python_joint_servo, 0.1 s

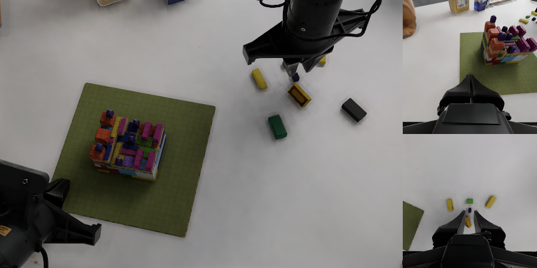R joints 28 115 -69 -1 50 8, 351 -221 38, 0 0 -100, 5 -100 0, 18. L joints -32 103 -15 1 -43 2, 272 132 13, 62 -40 -68, -54 -84 0, 0. Camera 8 -3 688, 39 -9 -92, -27 -96 -2
right.servo_j([0.486, 2.004, -1.208, -0.012, 0.876, 0.146])
right.gripper.move(0.018)
left.servo_j([-0.559, 1.806, -0.266, 0.016, -0.751, 0.029])
left.gripper.move(0.000)

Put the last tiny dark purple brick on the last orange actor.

right.servo_j([0.486, 2.017, -1.215, -0.010, 0.871, 0.151])
right.gripper.move(0.019)
left.servo_j([-0.554, 1.808, -0.269, 0.023, -0.716, 0.024])
